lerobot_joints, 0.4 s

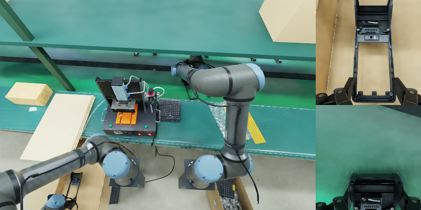R joints -78 -128 -89 -55 91 -1, 682 -205 -2, 0 0 -100, 22 -97 0, 71. L joints 50 -138 -126 -24 74 142, -151 608 -219, 43 0 -90, 0 -100 0, 70. Camera -126 1 953, 53 4 -85, 4 -100 -2
{"right_j1.pos": -77.9, "right_j2.pos": -127.5, "right_j3.pos": -88.9, "right_j4.pos": -55.1, "right_j5.pos": 90.8, "right_j6.pos": -1.1, "right_grip.pos": 81, "left_j1.pos": 50.3, "left_j2.pos": -137.9, "left_j3.pos": -126.2, "left_j4.pos": -24.1, "left_j5.pos": 74.4, "left_j6.pos": 142.4, "left_grip.pos": 80}

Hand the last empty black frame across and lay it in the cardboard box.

{"right_j1.pos": -77.8, "right_j2.pos": -127.4, "right_j3.pos": -88.8, "right_j4.pos": -55.2, "right_j5.pos": 90.8, "right_j6.pos": -1.0, "right_grip.pos": 46, "left_j1.pos": 49.9, "left_j2.pos": -144.0, "left_j3.pos": -124.5, "left_j4.pos": -19.7, "left_j5.pos": 74.3, "left_j6.pos": 142.1, "left_grip.pos": 46}
